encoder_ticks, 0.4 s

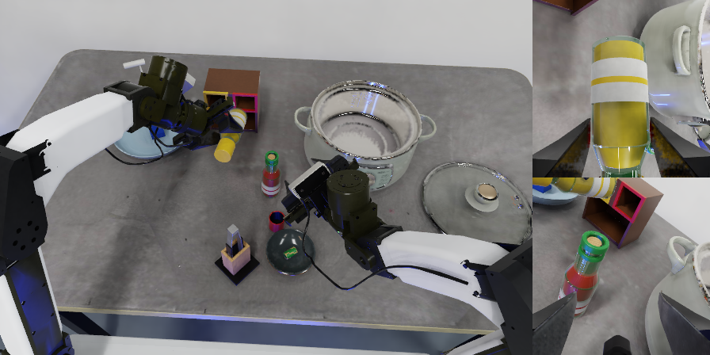R joints 32 86 34 32 5 -19, 368 -86 125, 81 44 -38, 56 -75 35, 63. L joints -19 110 88 -29 29 -36, 443 59 146, 33 -64 -69, -1 -74 68, 42. Camera -78 -30 726, 58 2 -81, 5 -100 1
2412,3026,2429,2416,2110,1828,63,1834,3301,3050,1714,2379,1640,42

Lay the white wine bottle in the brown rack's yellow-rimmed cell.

2466,3081,2446,2412,2188,1984,64,1848,3308,3013,1761,2264,1697,0
